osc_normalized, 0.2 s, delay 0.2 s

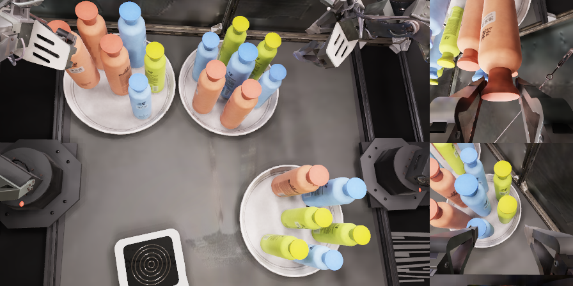R 254 -122 258, 31 46 -83, 83 -56 0, 65. L 237 362 273, 60 -33 -73, 48 88 -1, 37. Camera -109 192 846, 23 -18 -96, -5 -98 17

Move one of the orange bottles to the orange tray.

[0.000, 0.000, 0.000, 0.000, 0.000, 0.000, -0.99, 0.000, -0.002, -0.060, -0.001, -0.005, -0.003, 1.00]
